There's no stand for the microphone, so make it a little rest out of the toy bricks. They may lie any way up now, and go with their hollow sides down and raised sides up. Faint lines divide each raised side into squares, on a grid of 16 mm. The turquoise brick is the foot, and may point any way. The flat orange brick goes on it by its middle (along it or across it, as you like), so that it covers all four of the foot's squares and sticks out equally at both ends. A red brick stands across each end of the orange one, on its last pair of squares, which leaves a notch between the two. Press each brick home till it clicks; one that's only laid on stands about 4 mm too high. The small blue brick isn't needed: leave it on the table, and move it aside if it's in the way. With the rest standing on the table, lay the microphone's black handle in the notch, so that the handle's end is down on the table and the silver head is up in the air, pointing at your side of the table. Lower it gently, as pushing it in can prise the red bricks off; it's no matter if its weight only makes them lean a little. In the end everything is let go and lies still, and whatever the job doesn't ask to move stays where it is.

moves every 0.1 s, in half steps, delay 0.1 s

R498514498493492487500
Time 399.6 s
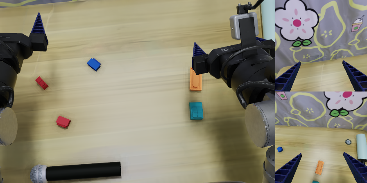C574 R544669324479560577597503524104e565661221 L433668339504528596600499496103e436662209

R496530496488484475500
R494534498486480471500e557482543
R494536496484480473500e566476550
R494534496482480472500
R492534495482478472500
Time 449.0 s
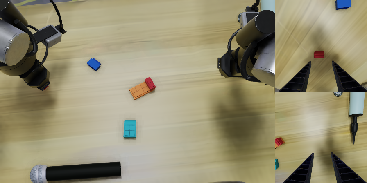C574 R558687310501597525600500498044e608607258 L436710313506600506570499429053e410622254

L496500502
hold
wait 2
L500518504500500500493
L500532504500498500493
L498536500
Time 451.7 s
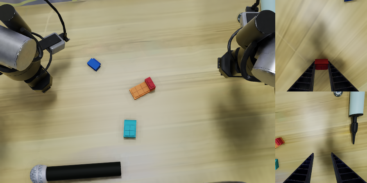C574 R558687310501597525600500498044e608607258 L436721313506600505569500428031e415626255

L568422500502510500490
L584428499502512500490
L583452497500512500490
L575472496500512500490
L565480495500510500490
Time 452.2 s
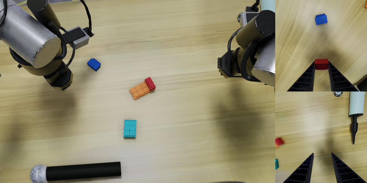C574 R558687310501597525600500498044e608607258 L453706311506600504564500423031e416622258

L566486497502508500490
L571492496502508500490
L575494492500510500490
L571498496500510500490e549514512
L571500496500510500490e551516510
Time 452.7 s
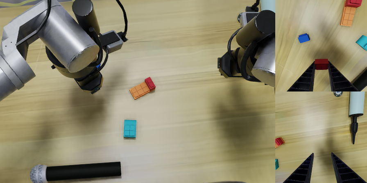C574 R558687310501597525600500498044e608607258 L471704309506600504557500418031e426622262

L571502494500508500490
L569506496502508500490
L569512496500508500490
L562512497500508500490
L536506501
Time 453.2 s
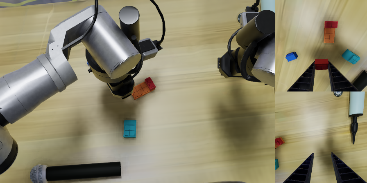C574 R558687310501597525600500498044e608607258 L489707307506600503551499414031e440625264

L524512502
L526518502502502500490
L530518498
L520514502500502500490
L516510501
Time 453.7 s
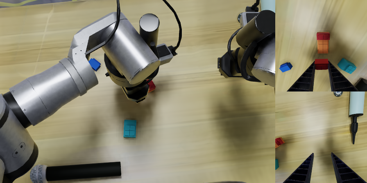C574 R558687310501597525600500498044e608607258 L496711306506600503548500413031e448627264

L510508503
L508510503502502500490
L506512502
L506512500
L504514502e508492503
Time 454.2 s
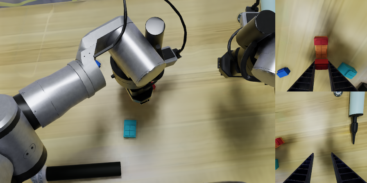C574 R558687310501597525600500498044e608607258 L498714306505600503547500412031e451627263

L504508502e506490504
L500500506
L502498504
L502496502
L504496502
L502498502
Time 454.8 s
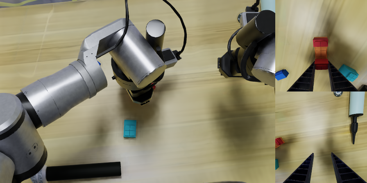C574 R558687310501597525600500498044e608607258 L499716306505600503547500412031e452627263

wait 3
L504502502
L506504502498502502490
L504506502
L500506502
L498504500
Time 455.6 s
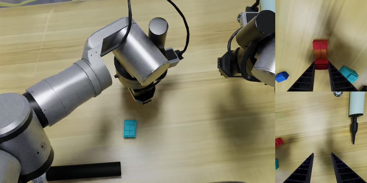C574 R558687310501597525600500498044e608607258 L499717307505600502547500412031e455626263

L500504498
L500506500
L500510498
L498510498
L498510498e500494504
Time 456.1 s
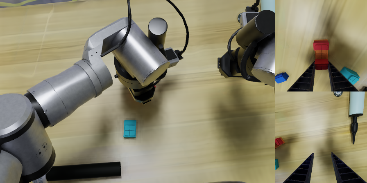C574 R558687310501597525600500498044e608607258 L500718307505600502547500412031e455626263

L498510498e500492504
L500500500
hold
hold
hold
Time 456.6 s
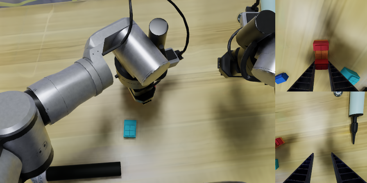C574 R558687310501597525600500498044e608607258 L500718307505600502547500412031e455625264

hold
L498496498
L498490498
L496494498500500498490
L498500498
L498506498
L500506500
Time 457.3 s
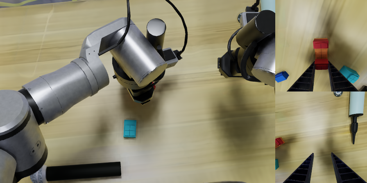C574 R558687310501597525600500498044e608607258 L499717307506600502547500412031e453625264

L500504500
L500504500
L500506500
L498510498
L498510498
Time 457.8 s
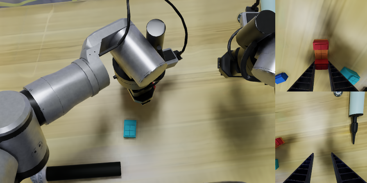C574 R558687310501597525600500498044e608607258 L499718307506600503547499412031e454625264

L498510498e500494502
L498508500e500492504
L498508500
L498508500
L500500500
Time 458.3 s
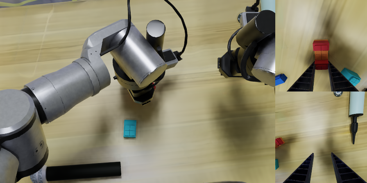C574 R558687310501597525600500498044e608607258 L500719307506600502547499412031e455624264

hold
hold
hold
L500502500500500500514
L500502500500500500514
L500500500500500500512
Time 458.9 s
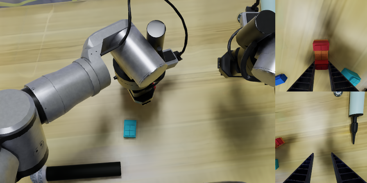C574 R558687310501597525600500498044e608607258 L500719307506600502547499412037e454624264

hold
hold
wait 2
L502476500502500496500
L504450502503500492500
L509454507507500487508
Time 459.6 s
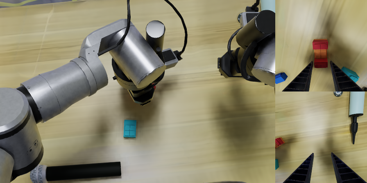C574 R558687310501597525600500498044e608607258 L499716307507600503547499412044e451624265

L519468510512500481508
L518488505512502479506
L516496505512502479500
L512500503507500485500
L510500503505500486500
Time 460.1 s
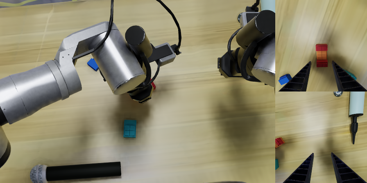C574 R558687310501597525600500498044e608607258 L503711309523597512547500412053e439623265

L512498505507500485500
L506500504505500492500
L504500500
hold
hold
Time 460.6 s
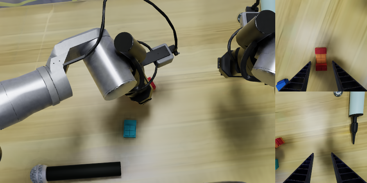C574 R558687310501597525600500498044e608607258 L504711309530594515547499411053e435625263

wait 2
L500516502502498500493
L502530502502498500493
L500536496498500500495
L498530498
L498524498
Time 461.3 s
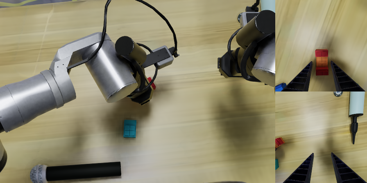C574 R558687310501597525600500498044e608607258 L505716310530594516547500412046e436627262

L500520496
L500518498
L498518498
L498518498
L498518498
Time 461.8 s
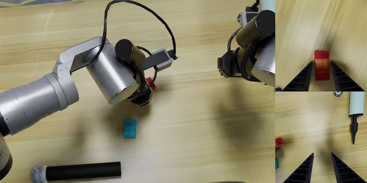C574 R558687310501597525600500498044e608607258 L505720310530594516547500412046e438629262

L500512498500500500460
L500506498500500500460
L500502498500500500468
L500502498500500500470
L500502496500500500470
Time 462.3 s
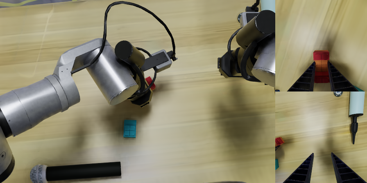C574 R558687310501597525600500498044e608607258 L505722310530594516547500412031e439630261

L500502496500500500470
hold
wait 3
L493458489498506502490
L489416481498510502490
L488402473502518498490
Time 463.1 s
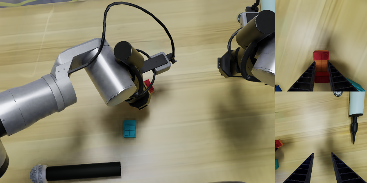C574 R558687310501597525600500498044e608607258 L503717307529595514545499411031e435628261

L486416455502526498490
L476446444502530500490
L478464444502532498490
L483480457500522500490
L481500456500522500490e469508481
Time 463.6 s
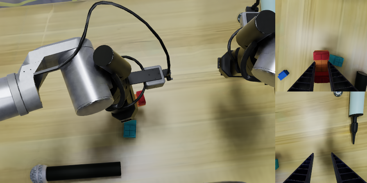C574 R558687310501597525600500498044e608607258 L497703295532594508524500403031e421620261

L476512448500528498490e464514475
L475512456500520498490
L486516469500516498490
L492524475502514498490
L491524481500510498490
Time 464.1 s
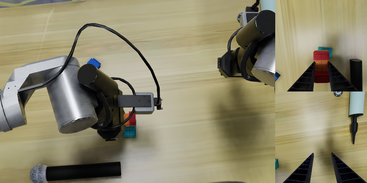C574 R558687310501597525600500498044e608607258 L492707284534594501505500400031e414622256

L493518483500508498490
L495512492
L496512496502504500490
L500512500
L500512502
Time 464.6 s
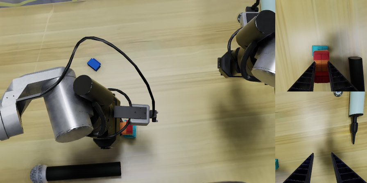C574 R558687310501597525600500498044e608607258 L490711281534594500499500400031e412624254

L502512500
L500512502
L500510500
L502504504
L504500504
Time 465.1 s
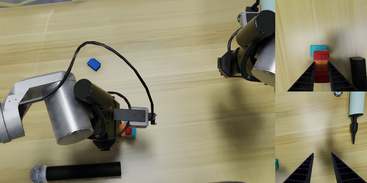C574 R558687310501597525600500498044e608607258 L490715280534594499499500400031e413626254

L504498504
L502496504
L502496504
L502496504
L502498502
L502498502
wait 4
L506500500500502500490
L512500501
L514500499498502502490
L512502497
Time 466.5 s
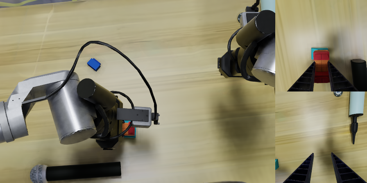C574 R558687310501597525600500498044e608607258 L492714280535594499498500400031e414626254

L512502497500502502490
L510502497
L510504497498502502490
L510506497
L504508496
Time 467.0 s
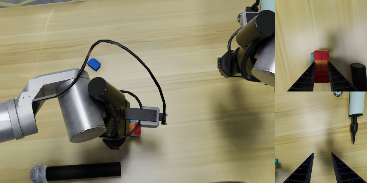C574 R558687310501597525600500498044e608607258 L496714280534594498496500400031e418627256

L498510498
L496508498
L498506496
L498508496
L498512496
L498514496
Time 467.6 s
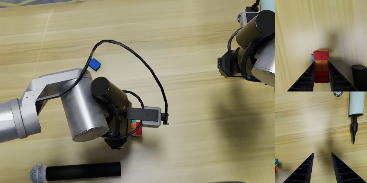C574 R558687310501597525600500498044e608607258 L496715281534594498496500400031e419627256

L498512494
L496512494
L495514494
L500500500500500500490
L500500500
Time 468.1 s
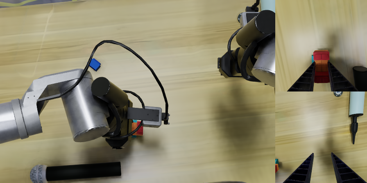C574 R558687310501597525600500498044e608607258 L497716281534594499496500400031e419628256

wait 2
L488496497
L478488494
L476492496500500504490
L484498495
L486500495
L490502497
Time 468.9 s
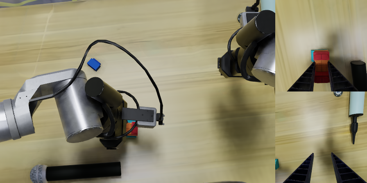C574 R558687310501597525600500498044e608607258 L493714280533594499496500400031e416626256

L496504496
L498504496
L498504496
L498504496
L498504496
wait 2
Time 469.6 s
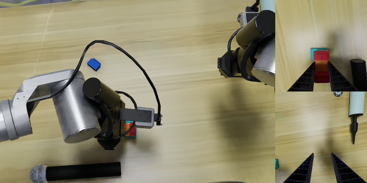C574 R558687310501597525600500498044e608607258 L492714280533595499496500400031e416626255

hold
L506500498
L512500499
L514500499
L512500501
L508500503
L506500502
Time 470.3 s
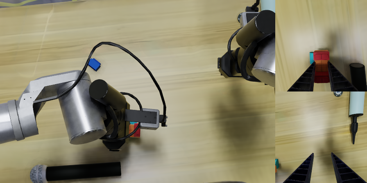C574 R558687310501597525600500498044e608607258 L495715279533594498496500400031e418627256

L508500503
L506502500
L500504502
L498504502
hold
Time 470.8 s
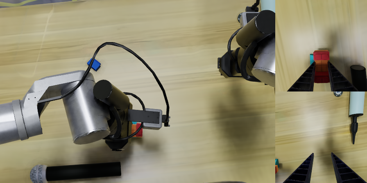C574 R558687310501597525600500498045e608607258 L497715280533594499496500400031e419627256

L500506500
L500508500
L500508500
L498510498
L498508498
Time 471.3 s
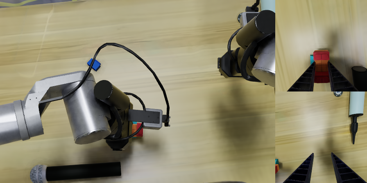C574 R558687310501597525600500498045e608607258 L497717280533594499496500400031e419628256

L498506500
L498508500
L500500500
L500500500
hold
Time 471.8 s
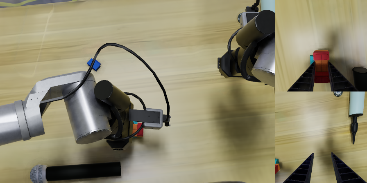C574 R558687310501597525600500498045e608607258 L497717280533594499496500400031e420628256

hold
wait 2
L498500500500500500514
L498500500500500500514
L498500500500500500512
hold
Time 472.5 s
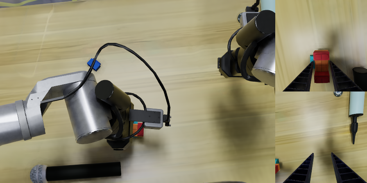C574 R558687310501597525600500498045e608607258 L497717280533594499496500400043e420628256

hold
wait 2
L494464496
L489428491500500502500
L473426486501498508500
L458444471501498512500
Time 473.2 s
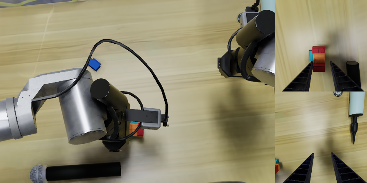C574 R558687310501597525600500498045e608607258 L494709278531595498497499400044e416624257

L447470464501498514508
L447484464501496514508
L447494464501496514505
L447498462501498514506e474500480
L443502457499496514506e474504478
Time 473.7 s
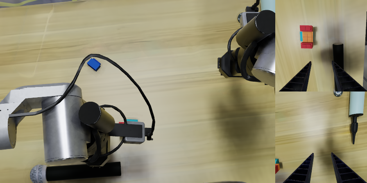C574 R558687310501597525600500498045e608607258 L480703269518598499501499400053e409619255

L451502462499496512500
L453506466501496512500
L456512468501496512500
L462512471499498510500
L470510477499498508500
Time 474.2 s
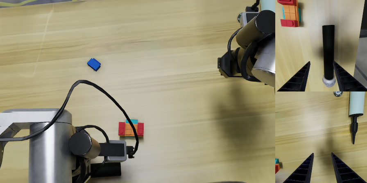C574 R558687310501597525600500498045e608607258 L468705260507600500505500400057e404619250

L481506488
L487506491
L485508491502500504500
L485508489
L489506491500500504500
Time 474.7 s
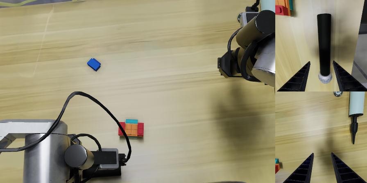C574 R558687310501597525600500498045e608607258 L463707256503600500506500400057e402619248

L489506493
L491506493500498502500
L489506493
L492504495500498502500
L496502498
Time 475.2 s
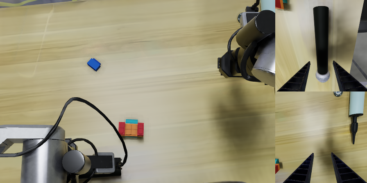C574 R558687310501597525600500498045e608607258 L460708254501600500507500400057e401620247

hold
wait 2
L500518500502500500493
L500534500502500500493
L500536496
L500528498
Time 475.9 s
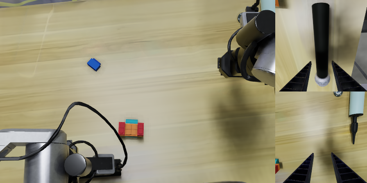C574 R558687310501597525600500498045e608607258 L460713254501600501507501400051e401622246

L500520498
L502516500
L502516500
L500516500
L500516500
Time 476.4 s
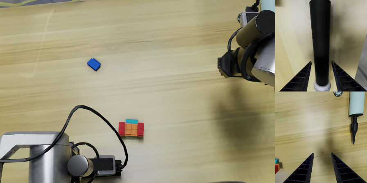C574 R558687310501597525600500498045e608607258 L460718254500600501507500400051e402625245

L502514500
L502508500
L500504500500500500460
L502502502500500500460
L502500500500500500463
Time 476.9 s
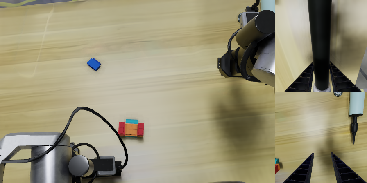C574 R558687310501597525600500498045e608607258 L460720254500600500507500400036e403626245

L502500500500500500464
L502500500500500500464
L502500500500500500464
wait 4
L504464504498494500490
L509430509498488500490
L520424530500480500490
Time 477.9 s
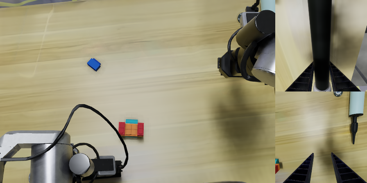C574 R558687310501597525600500498045e608607258 L460716253500600498511498401036e403624246

L524436530498474500490
L527444536498470500490
L527450536496466500490
L527462536498464502490
L527470536498464502490
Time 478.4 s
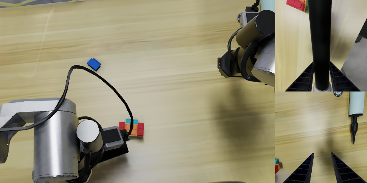C574 R558687310501597525600500498045e608607258 L466701259500600494538494407036e407620252

L527482534496466502490
L527492536496464504490
L527496532496464504490
L525496534496464504490
L525496534496464504490e532490523
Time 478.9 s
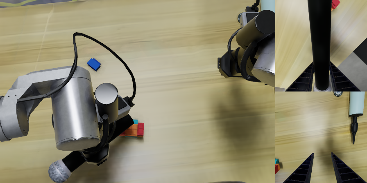C574 R558687310501597525600500498045e608607258 L473698267499599489566492425036e415621257

L525496534496464504490e532486523
L525498534496466506490
L526498530494466505490
L525500532496464506490
L525502534496464506490
